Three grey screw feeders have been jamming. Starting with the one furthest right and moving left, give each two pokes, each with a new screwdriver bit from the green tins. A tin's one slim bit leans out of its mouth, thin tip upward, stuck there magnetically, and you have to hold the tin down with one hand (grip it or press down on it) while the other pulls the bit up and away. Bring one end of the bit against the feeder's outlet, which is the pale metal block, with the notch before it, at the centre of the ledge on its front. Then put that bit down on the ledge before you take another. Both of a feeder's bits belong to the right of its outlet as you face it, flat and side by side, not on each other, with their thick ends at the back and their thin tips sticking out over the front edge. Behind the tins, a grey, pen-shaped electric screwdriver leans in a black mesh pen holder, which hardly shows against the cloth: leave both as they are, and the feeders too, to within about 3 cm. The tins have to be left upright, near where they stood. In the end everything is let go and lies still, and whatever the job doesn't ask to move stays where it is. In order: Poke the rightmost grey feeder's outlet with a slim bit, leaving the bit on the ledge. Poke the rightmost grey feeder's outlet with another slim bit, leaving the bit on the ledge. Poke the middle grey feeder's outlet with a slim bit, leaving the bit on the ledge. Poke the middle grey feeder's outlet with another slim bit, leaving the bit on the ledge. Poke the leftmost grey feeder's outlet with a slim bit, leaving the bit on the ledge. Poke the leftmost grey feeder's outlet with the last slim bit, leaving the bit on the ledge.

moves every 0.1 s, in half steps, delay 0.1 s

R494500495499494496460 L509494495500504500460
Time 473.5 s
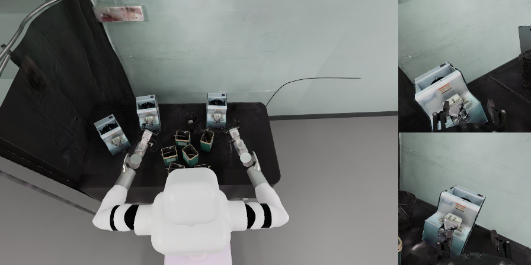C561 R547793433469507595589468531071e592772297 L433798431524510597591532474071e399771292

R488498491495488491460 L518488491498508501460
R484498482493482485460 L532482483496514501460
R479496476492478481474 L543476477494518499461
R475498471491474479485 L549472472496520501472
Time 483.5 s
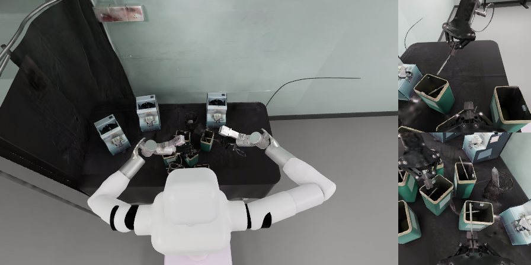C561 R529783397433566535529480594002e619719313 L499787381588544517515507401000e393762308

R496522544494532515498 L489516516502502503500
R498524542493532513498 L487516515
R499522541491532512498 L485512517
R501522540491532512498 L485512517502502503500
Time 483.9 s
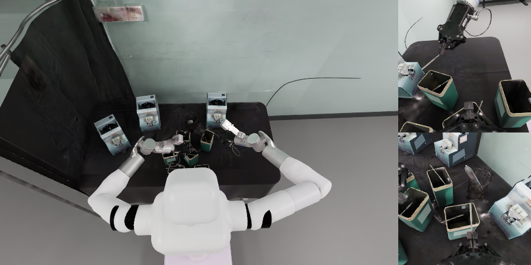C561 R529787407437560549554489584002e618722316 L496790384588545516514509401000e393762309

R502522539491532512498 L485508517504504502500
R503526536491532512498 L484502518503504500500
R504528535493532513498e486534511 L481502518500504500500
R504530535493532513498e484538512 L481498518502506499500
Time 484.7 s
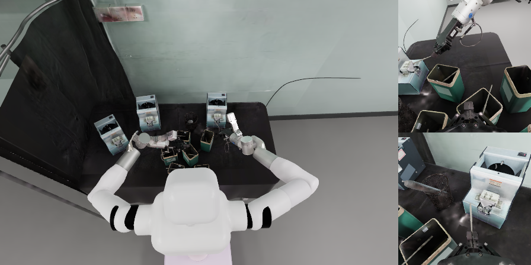C561 R534797423455557569586508550002e612732322 L489791390589545512507512401000e393759313

R501530514495518506498 L483498514500502500500
R497516510496510505498 L491500507
R499514506498510504498 L492500509
R502514506500510503498 L494498505500502500500
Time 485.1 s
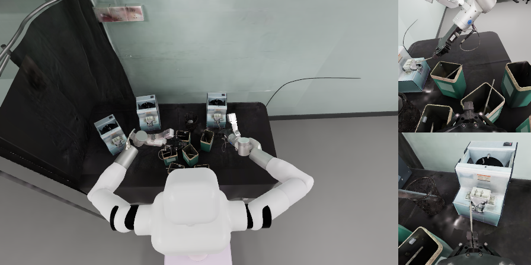C561 R535802427462556573592513537002e609737324 L485790392589545510506512401000e393758315

R498516504498508504498 L492498506e493486511
R499514506498508504498 L494498505e491484512
R499512506498508504498 L489504506501502502500
R500514503498510504498 L492502506
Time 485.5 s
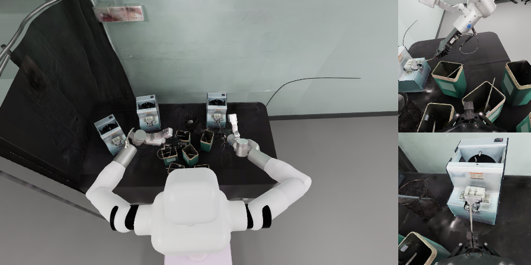C561 R536805429467556576594516529002e608739324 L484790393589544509505512401000e392756316

R500510503500508503498 L494502505
R496506501
R496502501
R494500499
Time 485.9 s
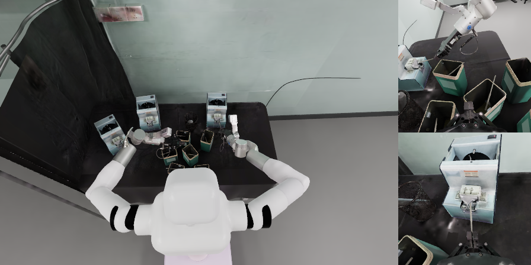C561 R537807429470556577595517525002e607740325 L483790394589544509504512401000e392756316

R494500499
R494500499
hold
hold
hold
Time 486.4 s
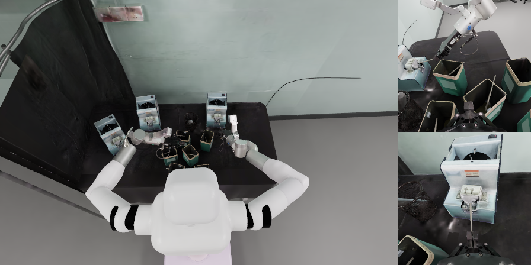C561 R536807429470556577595518525002e607740325 L483790394589544509504512401000e392756316

R496498505499498498498
R495496509
R495494514
R497496515
R497498512
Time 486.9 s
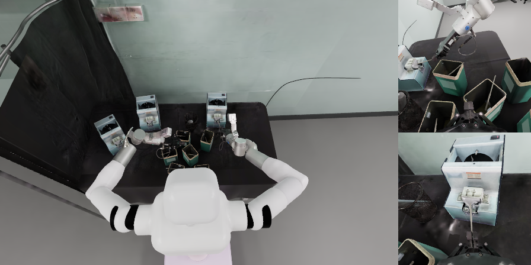C561 R535807431470557577595517525002e606741326 L483790394589544509504512401000e392756316

R497498510
R498500507
R499498508
R501498507
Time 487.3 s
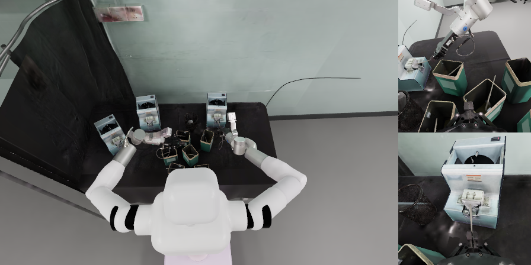C561 R535807433470557577595517525002e605741327 L483790394589544509504512401000e392756316

R499498508
R500500500
R500500500
hold
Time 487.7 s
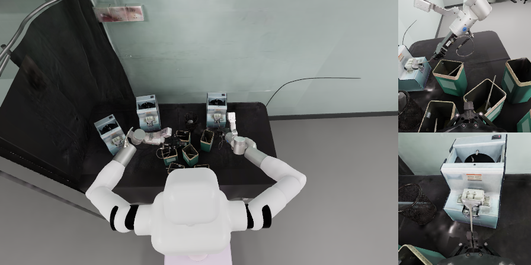C561 R535807433469557576595517525002e604741327 L483790394589544509504512401000e392756316

hold
R507498492
R512496483
R526494482496514498498
